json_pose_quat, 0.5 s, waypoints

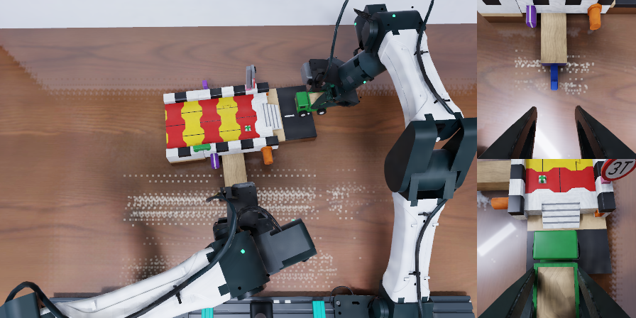R 457 -128 116, -7 59 -81, 99 11 0, 36. L 172 39 135, 51 6 -86, 12 -99 1, 40. Camera 54 30 794, 35 2 -93, 0 -100 -2
{"right": {"position": [0.457, -0.128, 0.116], "rotation": [0.233, -0.635, -0.707, -0.208], "gripper": 0.036}, "left": {"position": [0.172, 0.039, 0.135], "rotation": [0.012, -0.962, -0.060, -0.265], "gripper": 0.040}}

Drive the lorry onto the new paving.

{"right": {"position": [0.466, -0.102, 0.096], "rotation": [0.240, -0.632, -0.707, -0.206], "gripper": 0.031}, "left": {"rotation": [0.012, -0.962, -0.060, -0.266]}}
